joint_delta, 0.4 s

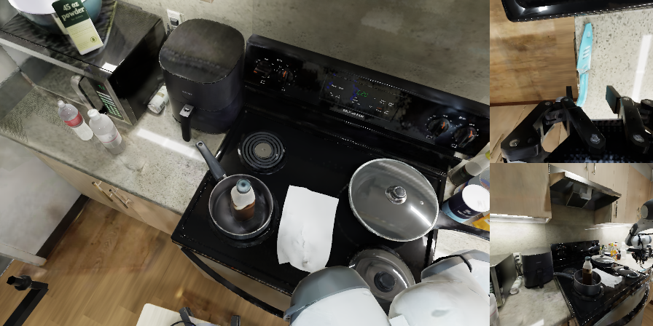R joints -30 27 -31 -111 7 139 43, 301 -568 67, -10 -15 -98, 97 -26 -5, 49. Camera 151 3 979, 45 12 -89, 25 -97 0

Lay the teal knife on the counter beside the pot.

R462565529533541537475499
